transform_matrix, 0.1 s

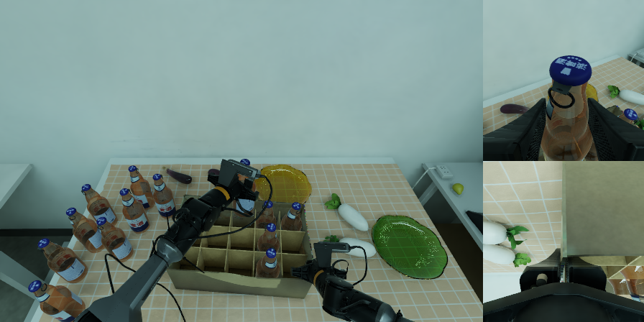R 270 -159 148, 63 -4 -77, 6 100 0, 4. L 439 42 351, 81 -45 -37, -48 -88 0, 43. Camera -51 59 905, 70 -1 -71, -1 -100 1
right matrix: -0.771 0.061 0.634 0.270 0.047 0.998 -0.039 -0.159 -0.635 0.000 -0.772 0.148; gripper: 0.004
left matrix: 0.321 -0.483 0.815 0.439 -0.176 -0.876 -0.450 0.042 0.931 0.001 -0.366 0.351; gripper: 0.043

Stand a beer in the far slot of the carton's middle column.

right matrix: -0.771 0.062 0.634 0.271 0.049 0.998 -0.038 -0.159 -0.635 0.002 -0.772 0.148; gripper: 0.000
left matrix: 0.321 -0.483 0.815 0.438 -0.173 -0.876 -0.451 0.042 0.931 0.003 -0.365 0.329; gripper: 0.000
